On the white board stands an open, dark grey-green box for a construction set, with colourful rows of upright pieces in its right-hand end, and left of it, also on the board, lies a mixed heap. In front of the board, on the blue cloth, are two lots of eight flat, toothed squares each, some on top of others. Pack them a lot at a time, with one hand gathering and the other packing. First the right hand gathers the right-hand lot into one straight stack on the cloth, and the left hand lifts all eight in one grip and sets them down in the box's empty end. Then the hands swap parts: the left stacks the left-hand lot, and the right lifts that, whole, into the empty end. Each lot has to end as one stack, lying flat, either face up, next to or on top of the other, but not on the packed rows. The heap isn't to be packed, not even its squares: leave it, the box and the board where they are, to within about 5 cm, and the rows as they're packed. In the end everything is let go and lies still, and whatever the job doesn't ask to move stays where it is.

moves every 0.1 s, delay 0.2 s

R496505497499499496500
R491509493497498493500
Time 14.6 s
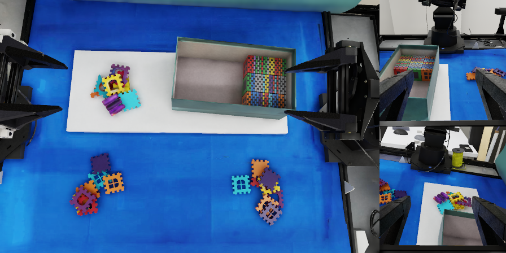C577 R544591280400502500500484599062 L458588277600497501501498400061

R483519485495495485500
R477522477493493479500
R475531470492492473500
R476535467492492470500
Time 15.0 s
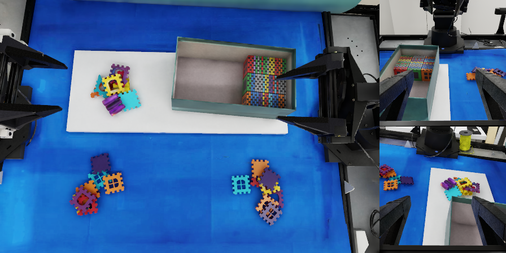C577 R540599277402519496494490599062 L458588277600497501501498400061

R480538464492494468500
R484538464493495468500
R490540464498495468500
R494540465499496467500
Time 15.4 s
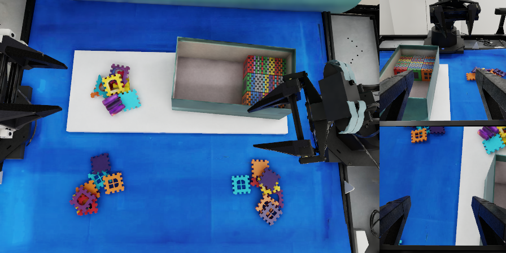C577 R534612267415552487486503599062 L458588277600497501501498400061

R500541465501497467500
R504540466502498467500
R510538466505499466500
R513537468507500466500
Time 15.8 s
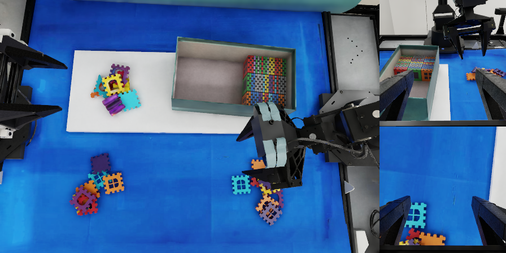C577 R534629256445582484486510599062 L458588277600497501501498400061

R517533472509501469500
R518528475510501472500
R514518481509500480500
R509510487507499486500
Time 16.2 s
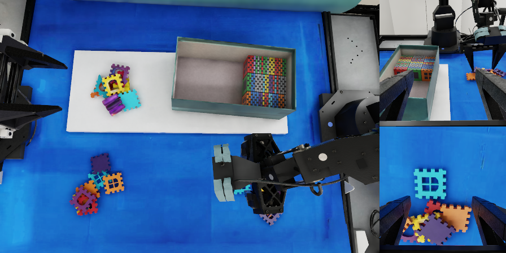C577 R541646245489599495492504600062 L458588277600497501501498400061

R503501493504499494500
R499496496
R497494496
R497493496
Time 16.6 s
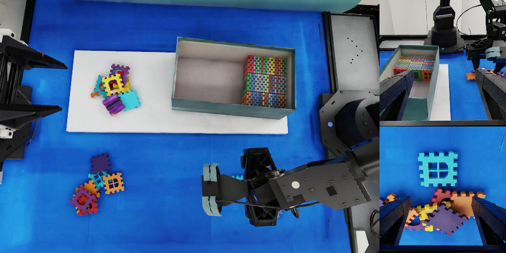C577 R544650243503600502493498600062 L458588277600497501501498400061

R497493496
R498494497
R499495499
R498496499
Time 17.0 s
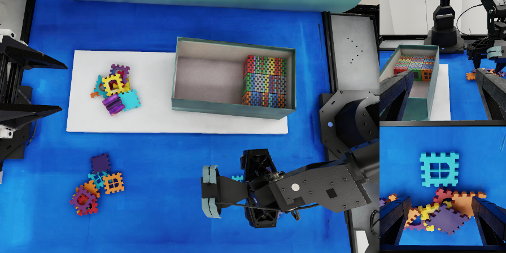C577 R544649242502600502492498600062 L458588277600497501501498400061

R499496500
R499497499
R500498500
hold
hold
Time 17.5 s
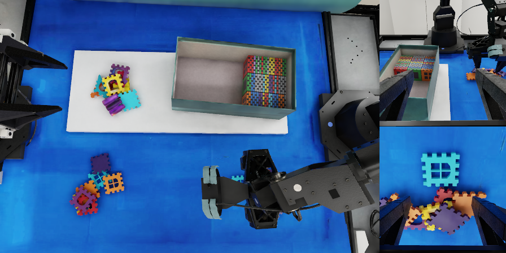C577 R544648242501600502492498600062 L458588277600497501501498400061

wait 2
R497526500499499500500
R495551500498499501500
R498550502
R503534504
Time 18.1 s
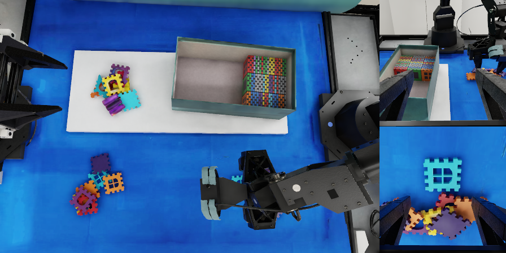C577 R541654241498600500491500600062 L458588277600497501501498400061

R505518505
R505512505501500497500
R506510506501500497500
R506509506501500497500
